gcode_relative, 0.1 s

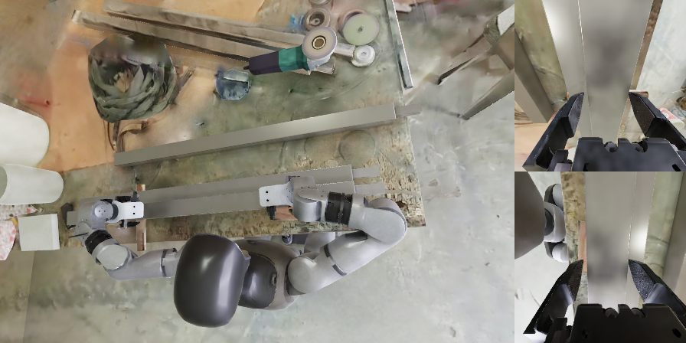R 168 -68 130, -6 32 -95, 99 13 -2, 64. L 104 447 125, -2 4 -100, -99 -12 2, 65. Camera 154 -205 857, 11 31 -94, 4 -95 -31

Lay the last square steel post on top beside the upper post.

T1 G91 G1 X9.0 Y-1.7 Z9.3 A-1.4 B-0.3 C-0.3 S70.1
T2 G91 G1 X12.1 Y-4.9 Z9.6 A1.2 B-1.3 C0.1 S69.6
